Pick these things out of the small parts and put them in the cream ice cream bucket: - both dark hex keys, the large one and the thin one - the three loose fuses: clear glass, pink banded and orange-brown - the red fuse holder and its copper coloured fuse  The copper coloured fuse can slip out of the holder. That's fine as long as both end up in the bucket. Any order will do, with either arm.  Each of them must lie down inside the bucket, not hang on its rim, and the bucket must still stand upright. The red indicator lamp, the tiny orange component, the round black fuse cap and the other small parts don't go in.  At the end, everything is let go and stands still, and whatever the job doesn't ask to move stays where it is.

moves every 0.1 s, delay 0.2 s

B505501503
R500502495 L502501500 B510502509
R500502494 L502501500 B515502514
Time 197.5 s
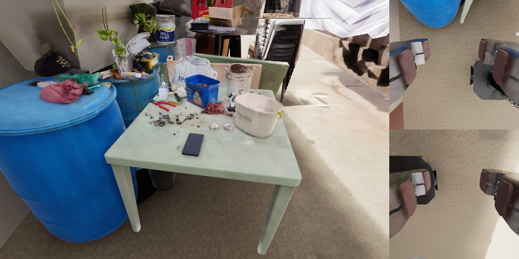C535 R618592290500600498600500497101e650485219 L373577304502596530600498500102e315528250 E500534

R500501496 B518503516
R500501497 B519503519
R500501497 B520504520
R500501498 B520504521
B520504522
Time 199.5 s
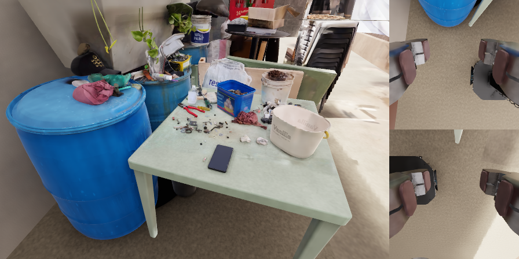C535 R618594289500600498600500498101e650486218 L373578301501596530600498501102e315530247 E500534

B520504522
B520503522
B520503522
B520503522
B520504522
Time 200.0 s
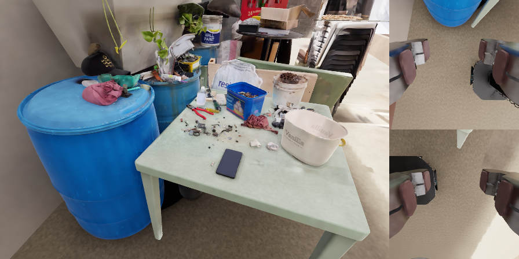C534 R616593291500600498600500497101e648485220 L371578305502596529600498500102e313529252 E500534

B520504522
B520504522
B520503522
B520503521
B520503521
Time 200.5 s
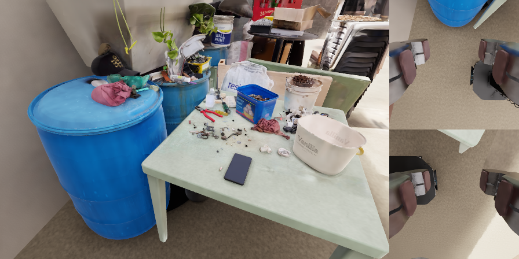C534 R614591296500600498600500498101e647484224 L369576309502596529600498500102e312527255 E500534

B520504521
B520504521
B520504522
B520503522
B520503522
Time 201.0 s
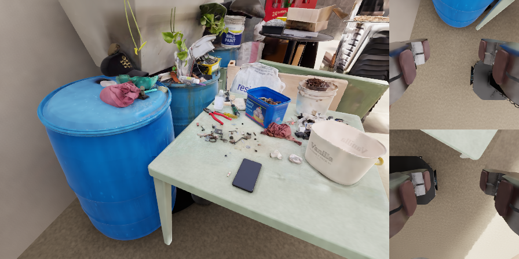C534 R617591292500600498600500498101e650484221 L372576303501596530600498501102e315527248 E500534

B520503522
B520503522
B520504522
B520504522
B520504522
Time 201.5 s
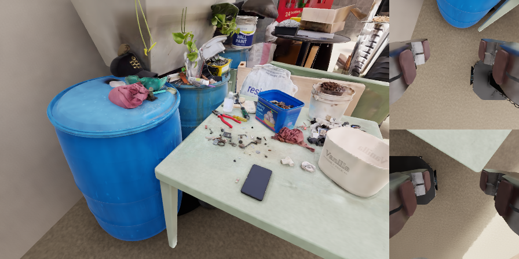C535 R614591287500600498600500497101e646483215 L369575302502596529600498500102e312526248 E500534

B520503522
B520503521
B520503521
B520503521
B520503522
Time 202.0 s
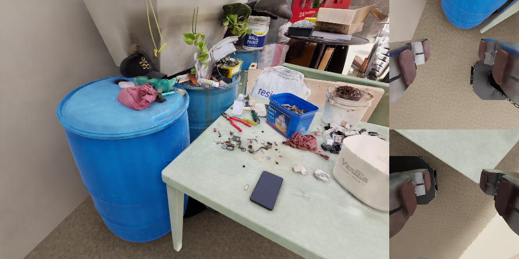C535 R617594290500600498600500498101e649486219 L372578303502596529600498500102e314529250 E500534

B520503522
B520503522
B520503522
B520503522
B520503522
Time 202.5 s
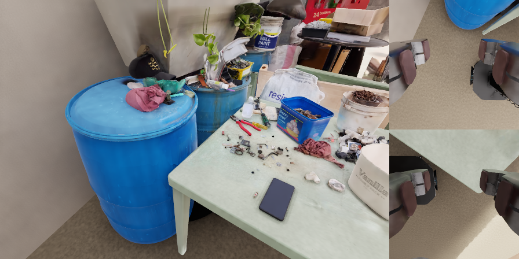C536 R617595294500600498600500500101e651488224 L372580302501596530600498503102e316531247 E500534

B520503522
B520503522
B520503521
B520503521
B520504522
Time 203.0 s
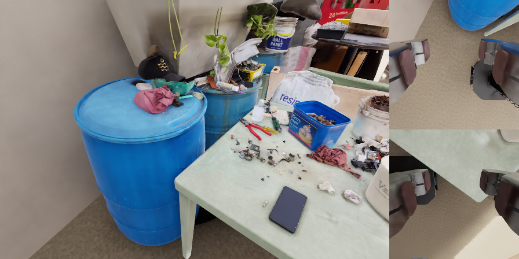C534 R617593291500600498600500498101e650486220 L372578303501596529600498501102e315529249 E500534

B520504522
B520503522
B520503522
B520503522
B520503522
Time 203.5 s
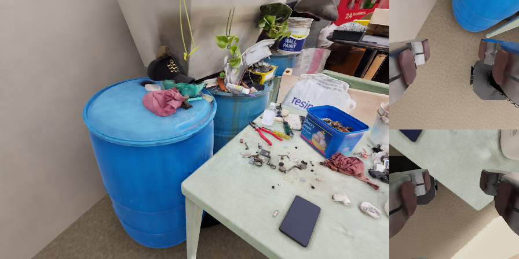C534 R620587293500600498600500498101e653480222 L375572304501596529600498501102e318523250 E500534

B520503521
B520503522
B515502516
B510501511
B506501507
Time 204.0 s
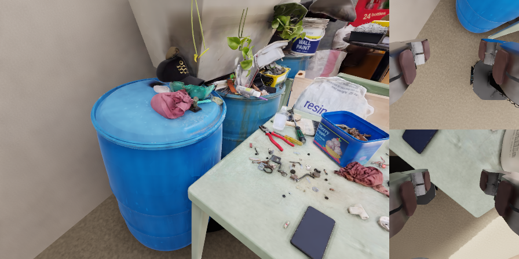C534 R617591287500600498600500497101e649483215 L372576301502596529600498500102e314527247 E500534

hold
hold
hold
hold
hold
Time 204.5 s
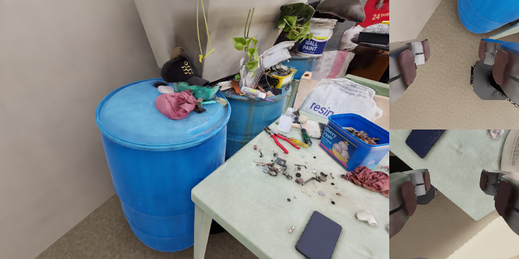C534 R617590290500600498600500496101e648483219 L372575306502596529600498499102e314526253 E500534

R499500502500501500500e499499501
R497502507500504499500e495496506
R493504515501507498500e491492513
R489506522502510498500e486489519
R485510527502513498500e482487525
R481513532502515497500e478486533
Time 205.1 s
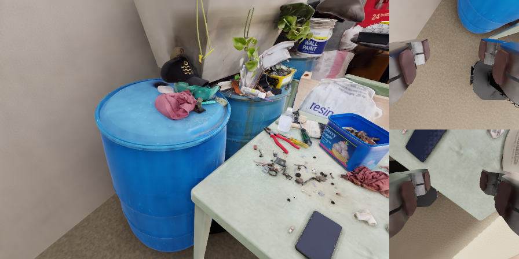C534 R615592294501600497599498488101e646480223 L372575306502596529600498499102e314526253 E500534

R476517535502516497500e474486539
R472521536502516497500e472488543
R468525535501516498500e470490546
R462529534501516499500e469494547
R459533531502516500500e469497546
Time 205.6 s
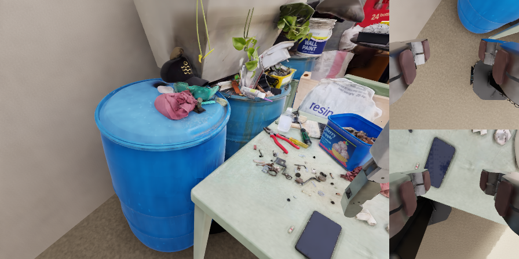C534 R603600312505600501591495459101e634474241 L372575306502596529600498499102e314526253 E500534

R456535526501515501500e469501544
R456535519500514501500e471504543
R454536515500513502500e472507541
R456535510499511503500e474508536
R460531506499509503500e477509531
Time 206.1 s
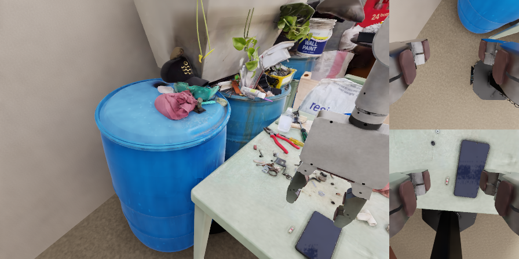C534 R580617327504600502575498434101e619474264 L372575306502596529600498499102e314526253 E500534

R467525502499507502500e482508524
R475519500499505502500e486507518
R485511499499503501500e492504510
R495504499e497502505
hold
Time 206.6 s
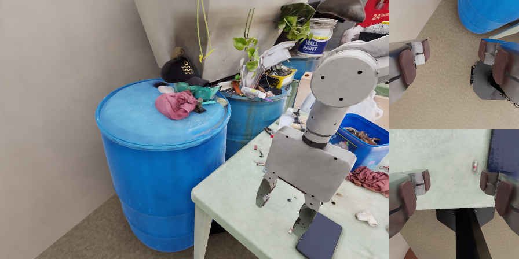C534 R563630330500600501565501424101e610477277 L372575306502596529600498499102e314526253 E500534

hold
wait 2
R513500495500501500500e508497492
R537500484500504500500e523492477
R539499480500504500500e526492474
R520499489e515496485
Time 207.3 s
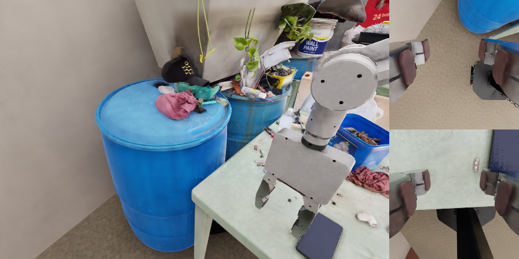C534 R565631329499600501563501423101e610477277 L372575306502596529600498499102e314526253 E500534

R504500498
hold
hold
hold
hold
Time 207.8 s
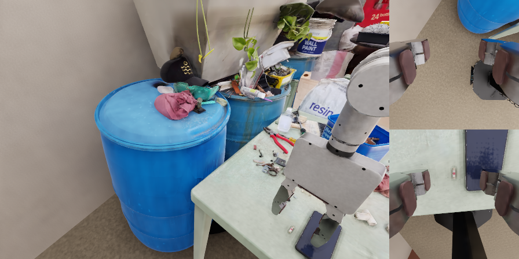C534 R574631324500600500561500421101e616475271 L372575306502596529600498499102e314526253 E500534

R498502503501500500484
R495505506501500500484
R497505505
R497505504500499500482
R496505505500499500484e488500503
R496505505e487500503
R499502504
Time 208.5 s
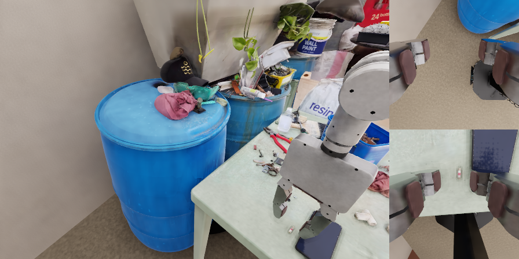C534 R572633327500600501562501421067e614476273 L372575306502596529600498499102e314526253 E500534

R498502503500499500474
R497504503500499500474
R497504503
R498503503
R498503503
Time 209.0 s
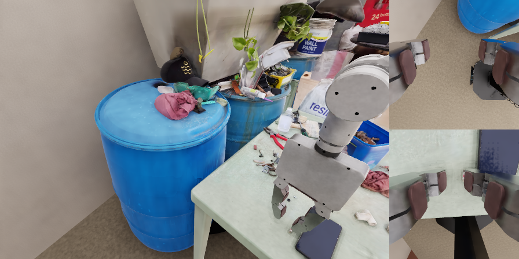C534 R571635329500600501563501422043e611476275 L372575306502596529600498499102e314526253 E500534

R499502502
R499502501500500500470
R500503500500500500471
R500504500
R500503500e494499499
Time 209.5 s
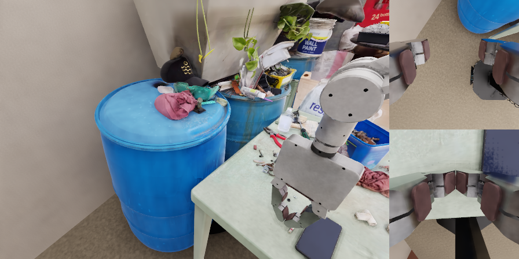C534 R570636330499600501563501422013e610477276 L372575306502596529600498499102e314526253 E500534

R500503500e493499499
R501503500
R501502500500500500505
R500502500
R500502500
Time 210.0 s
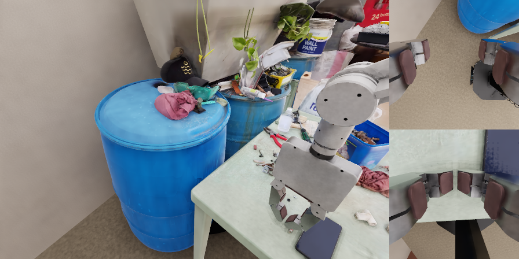C534 R570638330500600501563501422013e608477277 L372575306502596529600498499102e314526253 E500534

R500502500
R500502500
R500503500
R500503500
R500503499
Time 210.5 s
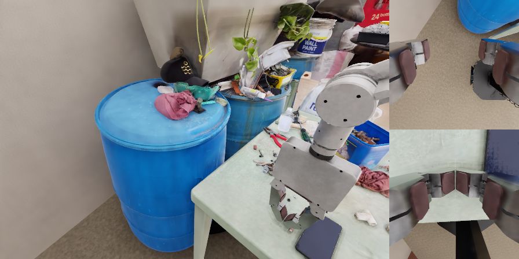C534 R570638331500600502563502422013e607477277 L372575306502596529600498499102e314526253 E500534

R500502499
hold
hold
hold
hold
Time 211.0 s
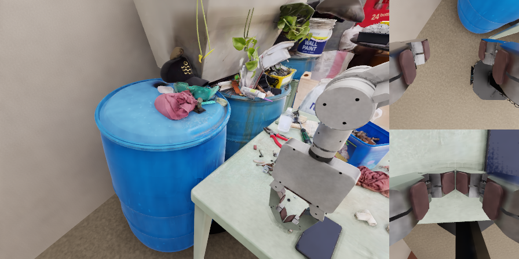C534 R570639330499600502563502422013e607477277 L372575306502596529600498499102e314526253 E500534

hold
R500501500
R500502500
R500502500
R500502500
R500502500
R500502500
R500503500
R500503500
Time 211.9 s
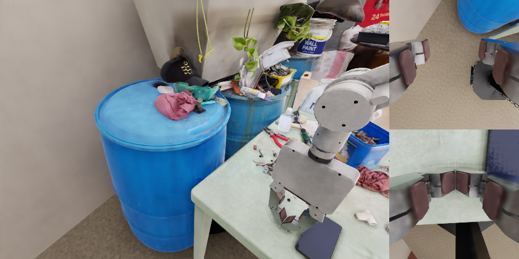C534 R570640330499600501563502422013e607478278 L372575306502596529600498499102e314526253 E500534

R500502500
R500502500
R500502500
R500502500
R500502500
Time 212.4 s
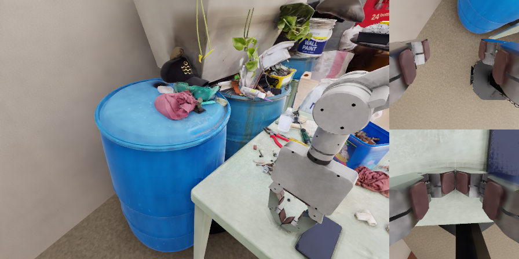C534 R569641330499600501563502422013e606478278 L372575306502596529600498499102e314526253 E500534

R500502500
R500502500
R500503500
R500500500
R500500500
R500501498
hold
R500496500
R500491500
R502493498
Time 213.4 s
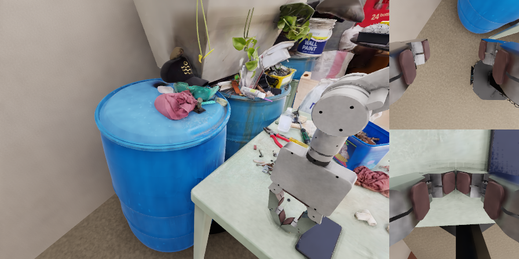C534 R569642330499600501563501422013e606478279 L372575306502596529600498499102e314526253 E500534

R503497495
R503499494
R503499496
R503499496
R502500496
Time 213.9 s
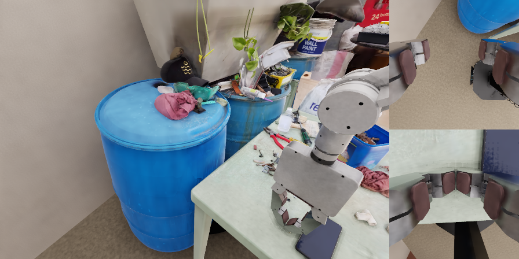C534 R571640328500600501563501422013e607477276 L372575306502596529600498499102e314526253 E500534

R503500496
R502500496
R502500497
R502500497
R501500498500500500510
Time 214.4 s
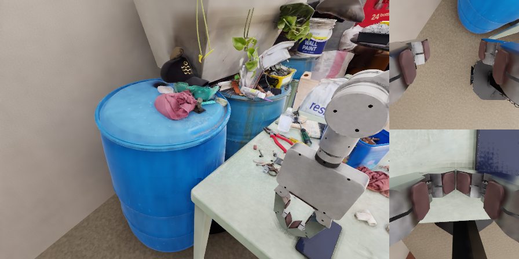C534 R572640326500600501563501422013e608476275 L372575306502596529600498499102e314526253 E500534

R500501500500500500510
R500502501
R500502500
R500502500
R500503500
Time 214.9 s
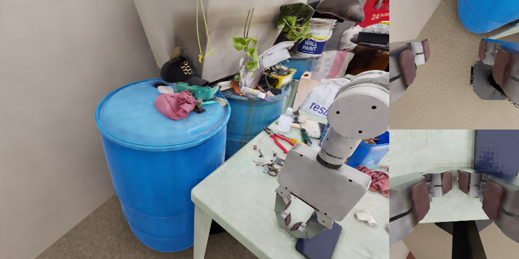C534 R572640326500600501563501422021e608476274 L372575306502596529600498499102e314526253 E500534

R500503500
hold
R500502500500500500490
R500503499500500500490
R500502500e494500500
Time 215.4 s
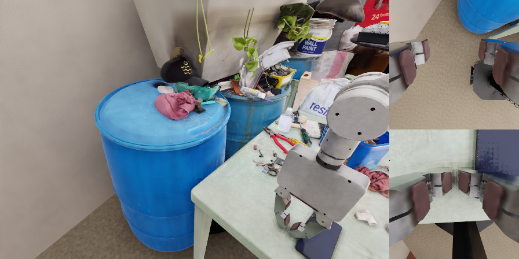C534 R572641326499600502563502422017e608476275 L372575306502596529600498499102e314526253 E500534

R500502500
R501502500
R501502500
hold
R500501500
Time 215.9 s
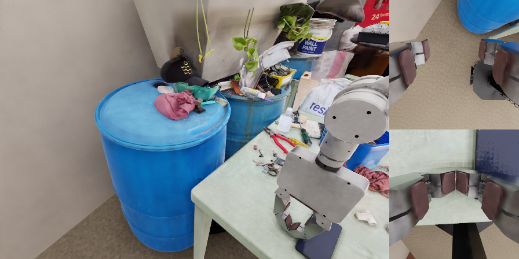C534 R572642326500600502563501422012e607476275 L372575306502596529600498499102e314526253 E500534

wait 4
R500498500
R500496500
R500491500
R500487500
R513479498499508500500
R527473496499516500500
R532471496501519500500
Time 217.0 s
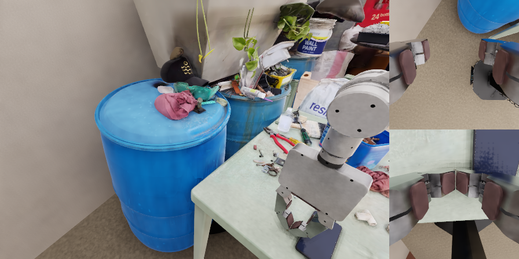C534 R573638325500600501561501421012e608475272 L372575306502596529600498499102e314526253 E500534

R533471495501519500500
R519482498501511500500e518498483
R505495501500503501500e511501497
hold
hold
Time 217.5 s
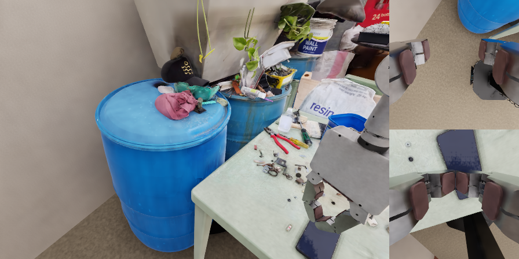C534 R587626323500600501538501407012e617472260 L372575306502596529600498499102e314526253 E500534

hold
hold
R500499500500500500540
R500498500500500500540
R500498500500500500537
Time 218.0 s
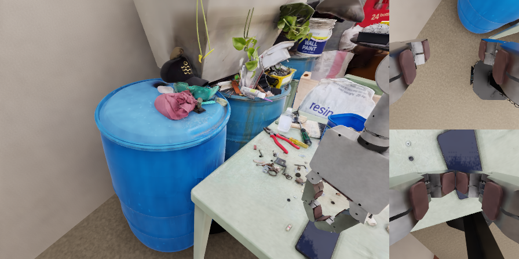C534 R587626323500600501538501408025e618472260 L372575306502596529600498499102e314526253 E500534

R500498500500500500523
R500498500500500500508
Re505501501
Re505501501
hold
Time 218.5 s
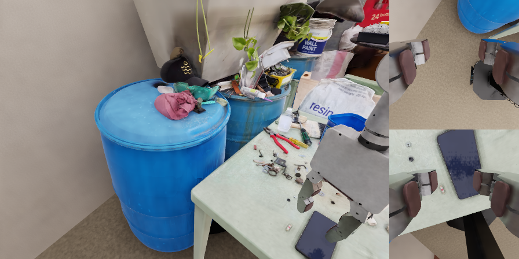C534 R587625323500600501538501407075e618473261 L372575306502596529600498499102e314526253 E500534

hold
R488509505500493499500e493502513
R461527513501479499500e483510540
R452532511500475500500e482513545
R473518501499487501500e490508525
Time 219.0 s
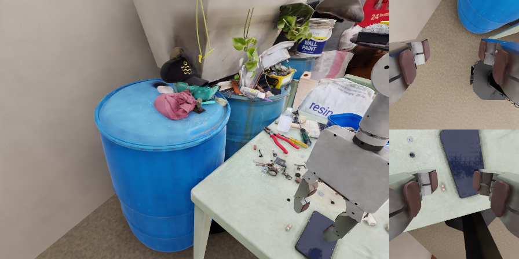C534 R582628325500600501546501411075e618473264 L372575306502596529600498499102e314526253 E500534

R494505499
hold
hold
hold
R500503500500500500483
